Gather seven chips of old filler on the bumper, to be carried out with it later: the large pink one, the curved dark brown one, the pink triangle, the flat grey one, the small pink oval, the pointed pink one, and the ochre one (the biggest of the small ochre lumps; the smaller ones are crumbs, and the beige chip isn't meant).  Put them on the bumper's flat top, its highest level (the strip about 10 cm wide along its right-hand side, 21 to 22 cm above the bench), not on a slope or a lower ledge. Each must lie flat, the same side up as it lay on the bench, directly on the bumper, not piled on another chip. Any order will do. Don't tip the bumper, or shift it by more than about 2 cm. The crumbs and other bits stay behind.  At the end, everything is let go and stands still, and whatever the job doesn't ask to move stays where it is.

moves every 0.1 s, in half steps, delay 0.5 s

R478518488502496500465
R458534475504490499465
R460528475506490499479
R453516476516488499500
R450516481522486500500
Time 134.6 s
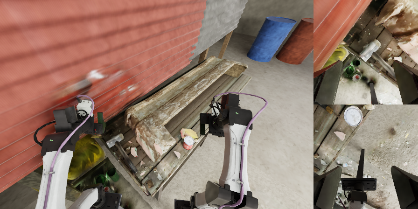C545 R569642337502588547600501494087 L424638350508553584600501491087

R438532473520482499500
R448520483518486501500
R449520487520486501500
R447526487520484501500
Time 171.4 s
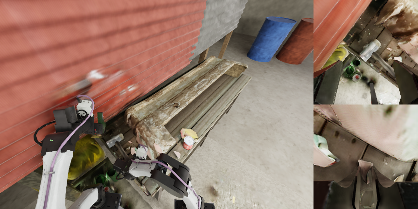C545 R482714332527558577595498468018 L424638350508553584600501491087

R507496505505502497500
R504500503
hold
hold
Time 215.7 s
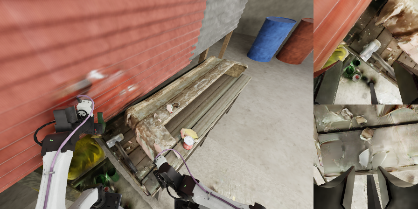C545 R509705306456573552576500565040 L424638350508553584600501491087

hold
R493514505
R486528510
R482540513
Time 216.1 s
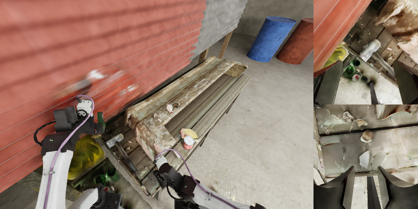C545 R509705306455572553576500565040 L424638350508553584600501491087

R479544515500498500500
R480534513
R482520511503498507500
R484512509503498509500
R489514506
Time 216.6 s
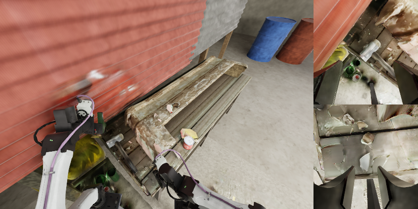C545 R508706307454571554576499565040 L424638350508553584600501491087

R493516503
R494516501
R494512501
R496512497
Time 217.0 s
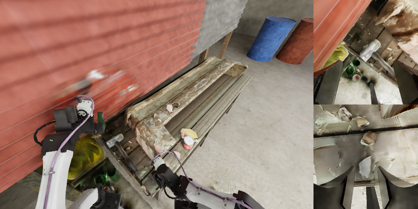C545 R506713308456572553575498566040 L424638350508553584600501491087

R501512496
R503512494
R503512494494500497500
R505512495494500497500
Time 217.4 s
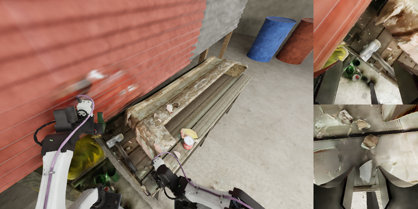C545 R505715309454571554575499566040 L424638350508553584600501491087

R505512493494500497500
R506512491494500497500
R506512491492498497467
R507512493494500497467
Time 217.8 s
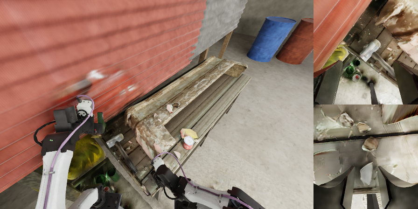C545 R505715309453570555575499566040 L424638350508553584600501491087

R508512491495500495480
R508512491494500497487
R508512491494500497487
R508510491494500497487
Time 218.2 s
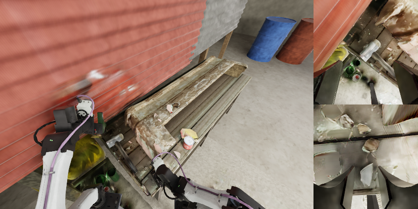C545 R504715309453569555575499566033 L424638350508553584600501491087

R508500491495500495490
R508488491495500495490
R508468491495500495490
R505446493
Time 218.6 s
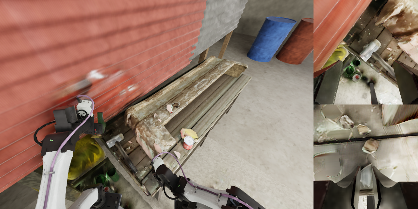C545 R504715310453569555575499566020 L424638350508553584600501491087

R500448498
R493456505
R495474503
R493478505
R488474508503500507490
R486472510503500509490
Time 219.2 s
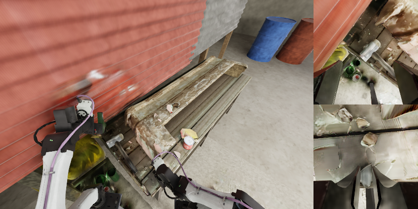C545 R506713308455572553575498566020 L424638350508553584600501491087

R484472509505500509490
R488478508505500507490
R495488505
R500498502
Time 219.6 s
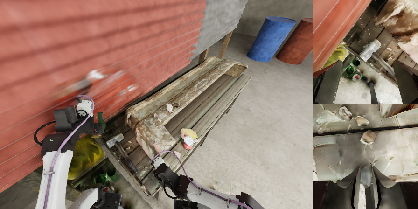C545 R507712307457574552575497566020 L424638350508553584600501491087

hold
hold
R493470505
R484442509500504500490
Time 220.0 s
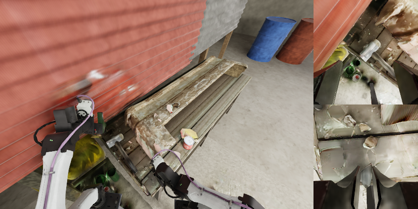C545 R505709308454572553575499567020 L424638350508553584600501491087

R474400520
R472382524500508500490
R485382528497510495490
R497394530494512489490
R511408540491514484490
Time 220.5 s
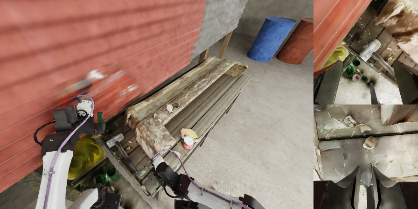C545 R505706308454571553575499567020 L424638350508553584600501491087

R520412552491514484490
R527418566490514486490
R529422570492508486490
R531436582492506486490
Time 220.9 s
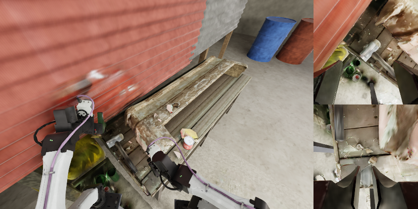C545 R497682314449566556575502566020 L424638350508553584600501491087

R531446591492502488490
R530470586492500488490
R525490577491498490490
R521500568491496490490
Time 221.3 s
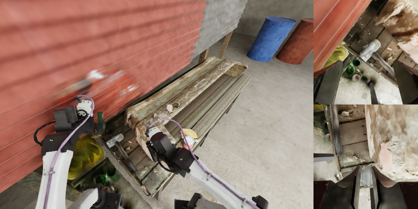C545 R497662326456566561582502557020 L424638350508553584600501491087

R510506548493494493490
R511508557495496493490
R512514563495496495490
R516514584497500495490
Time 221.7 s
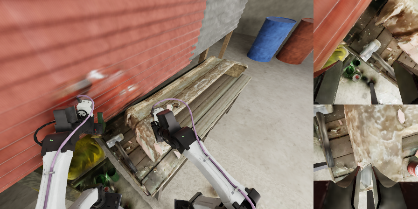C545 R503649343462567564586501550020 L424638350508553584600501491087

R511518565497498495490
R507524564497498495490
R506524570
R511526589498500498490
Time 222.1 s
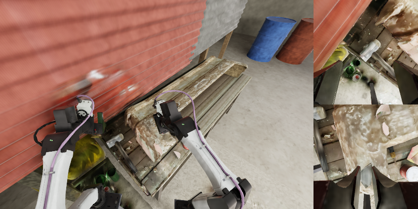C545 R506647352464568564587500549020 L424638350508553584600501491087

R510530571
R505536566498498498490
R499534563500498498490
R500530571
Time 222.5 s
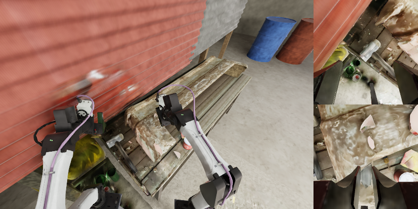C545 R509647363466569564589500546020 L424638350508553584600501491087

R499530567504498501490
R498530559
R494528550506498501490
R492524547506496501490
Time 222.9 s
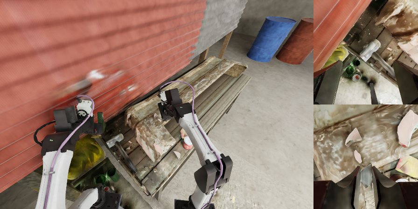C545 R512650373469570564590500544020 L424638350508553584600501491087

R493524543504496499490
R493524541
R494522537
R495524532502498498490
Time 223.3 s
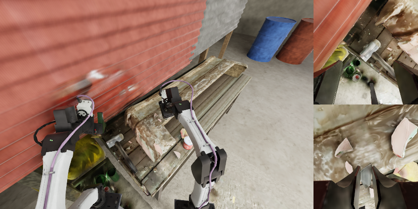C545 R513654379470571563591500543020 L424638350508553584600501491087

R495528530500498498490
R495528528
R496524526
R496520524
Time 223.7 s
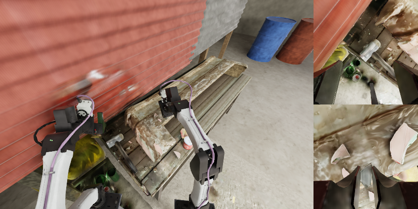C545 R513656382470571563591500543020 L424638350508553584600501491087

R496518524
R496518524
R496518524
R497516520
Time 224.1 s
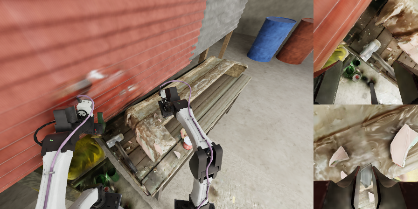C545 R513657383470572563590500543020 L424638350508553584600501491087

R500508514
R499500508
hold
hold
hold
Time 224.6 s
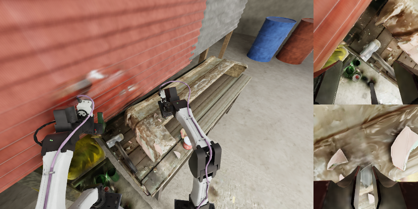C545 R512659385470572563590500543020 L424638350508553584600501491087

hold
hold
R498500498498500500514
R500500498498500500514
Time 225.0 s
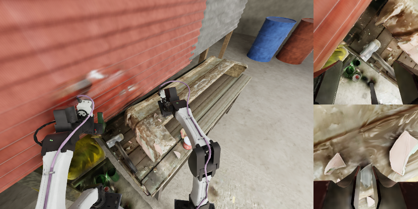C545 R512660386470571563590499543020 L424638350508553584600501491087

R500502498498500500512
R501504494
R501504494
R501504494
R501494494502500500500
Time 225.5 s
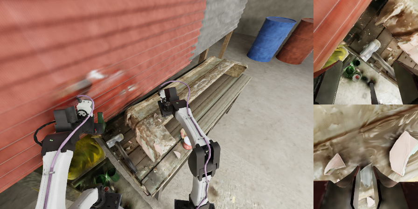C545 R512659387470571564590499543027 L424638350508553584600501491087

R501486494504500503500
R501472496509500506500
R501458496515500507500
R496434473515500507500
R493410448515500507500
R483408422513500506512
R476426401510502504512
R468452389504502503507
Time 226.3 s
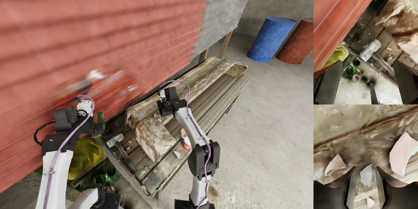C545 R512659387470571564590500544033 L424638350508553584600501491087

R481482411
R488496419496508499500
R490504417496512499500
R480504403498510500500
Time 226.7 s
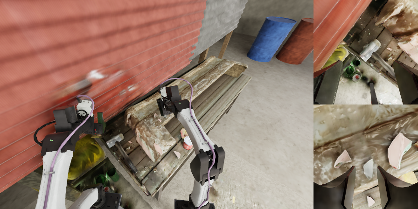C545 R511650382467565568589499545041 L424638350508553584600501491087

R486492418502510500500
R491492423504512503500
R493500424504512503500
R487512412502512500500
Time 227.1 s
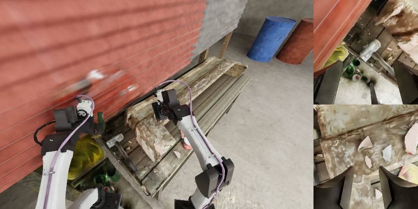C545 R505646370464564567588499547044 L424638350508553584600501491087

R489502433506510503500
R492504438508512503500
R497512437507514505500
R488520425509512506500
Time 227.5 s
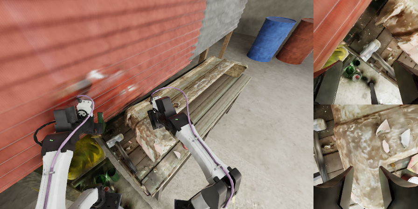C545 R500648357464566566588499548044 L424638350508553584600501491087

R491510444509512506500
R496512451511514508500
R500522453513516508500
R500538441511514508500
